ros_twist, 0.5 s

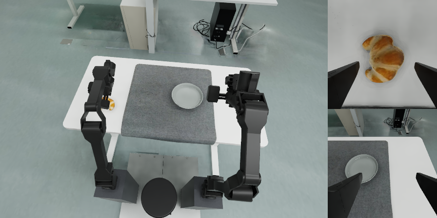R 347 -252 290, 77 -1 -64, -1 -100 0, 85. L 412 342 65, 6 34 -94, 99 5 8, 86. Camera -103 -13 857, 51 2 -86, 8 -100 2

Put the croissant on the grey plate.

right_twist: {linear: {x: 0.000, y: 0.000, z: 0.000}, angular: {x: 0.00, y: 0.00, z: 0.00}}
right_gripper: {position: 0.085}
left_twist: {linear: {x: 0.002, y: 0.009, z: -0.030}, angular: {x: 0.00, y: 0.00, z: 0.00}}
left_gripper: {position: 0.086}
